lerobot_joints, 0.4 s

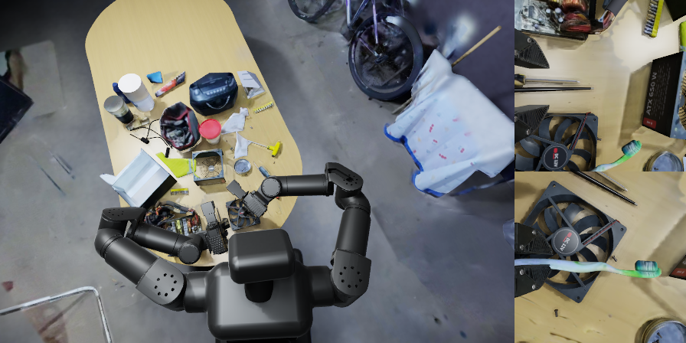R joints -75 -24 96 -109 -139 45 -69, 295 30 78, 9 11 -99, 72 -70 -1, 13. L joints -79 57 -136 -155 104 -37 90, 231 173 99, 36 11 -93, 28 -96 0, 45. Camera 71 -3 1251, 32 0 -95, -3 -100 -1
{"right_j1.pos": -75.2, "right_j2.pos": -23.9, "right_j3.pos": 95.8, "right_j4.pos": -109.2, "right_j5.pos": -138.8, "right_j6.pos": 44.9, "right_j7.pos": -69.4, "right_grip.pos": 12, "left_j1.pos": -78.7, "left_j2.pos": 57.3, "left_j3.pos": -135.9, "left_j4.pos": -154.8, "left_j5.pos": 104.0, "left_j6.pos": -36.7, "left_j7.pos": 89.7, "left_grip.pos": 42}

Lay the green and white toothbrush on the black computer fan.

{"right_j1.pos": -75.6, "right_j2.pos": -24.5, "right_j3.pos": 96.6, "right_j4.pos": -112.3, "right_j5.pos": -136.3, "right_j6.pos": 49.2, "right_j7.pos": -67.2, "right_grip.pos": 0, "left_j1.pos": -78.7, "left_j2.pos": 57.3, "left_j3.pos": -135.9, "left_j4.pos": -154.8, "left_j5.pos": 104.0, "left_j6.pos": -36.7, "left_j7.pos": 89.7, "left_grip.pos": 42}
